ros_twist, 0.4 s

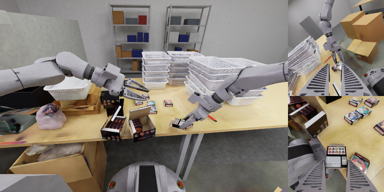R 287 -225 79, 24 41 -88, 85 -52 -1, 67. L 236 15 308, 7 -90 -44, -82 20 -54, 36. Base. Camera -238 24 581, 86 -1 -51, -1 -100 1

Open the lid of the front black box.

right_twist: {linear: {x: 0.007, y: 0.013, z: -0.011}, angular: {x: -0.43, y: 0.27, z: 0.00}}
right_gripper: {position: 0.061}
left_twist: {linear: {x: 0.000, y: -0.001, z: -0.005}, angular: {x: 0.01, y: 0.01, z: 0.00}}
left_gripper: {position: 0.036}
cmd_vel: {linear: {x: 0.000, y: 0.000}, angular: {z: 0.000}}
